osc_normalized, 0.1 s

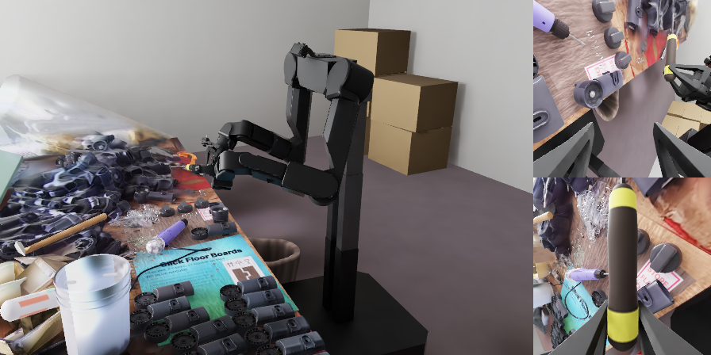R 509 -194 171, 62 23 -75, -60 -48 -64, 27. L 530 42 202, 2 -79 -61, -22 -60 77, 58. Base. Camera 898 1608 796, -31 -89 -34, -94 33 0

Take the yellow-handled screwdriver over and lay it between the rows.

[-0.011, 0.091, 0.007, 0.029, -0.042, 0.043, 1.00, 0.005, 0.010, -0.001, -0.031, 0.020, -0.014, -0.15, 0.000, 0.000, 0.000]
